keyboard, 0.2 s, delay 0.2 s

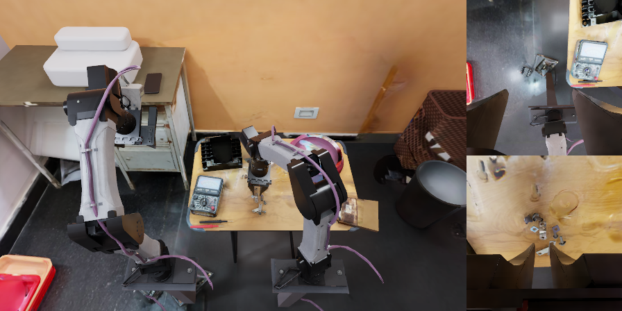R 59 864 440, -2 100 4, 99 2 -11, 20. L -284 593 457, 2 88 48, 100 1 -5, 87. Camera 905, -2 82 57, 100 3 0

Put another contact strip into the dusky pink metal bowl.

R> f6 x1
